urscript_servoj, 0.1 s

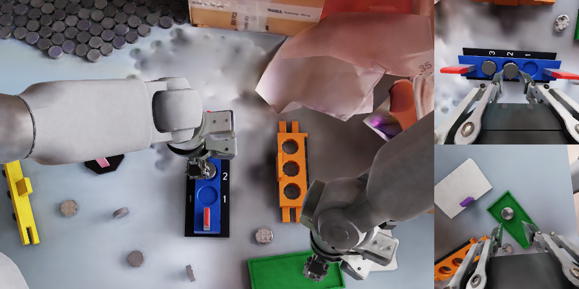R joints -121 -62 54 137 -51 26 -25, 170 -162 66, -14 0 -99, -79 60 11, 46. L joints 129 78 -72 -99 -72 27 26, 402 9 72, -4 -16 -99, -98 18 1, 33. Camera 118 44 1002, 34 -7 -94, -20 -98 0
servoj([-2.1079, -1.0870, 0.9354, 2.3906, -0.8856, 0.4466, -0.4408]) # right
rq_move(123) # right
servoj([2.2599, 1.3564, -1.2534, -1.7219, -1.2566, 0.4728, 0.4508]) # left
rq_move(161) # left

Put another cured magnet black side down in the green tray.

servoj([-1.9159, -0.8090, 0.7970, 2.3739, -1.2518, 0.5352, -0.0402]) # right
rq_move(120) # right
servoj([2.1993, 1.1957, -1.2612, -1.9077, -1.2146, 0.3869, 0.3226]) # left
rq_move(255) # left
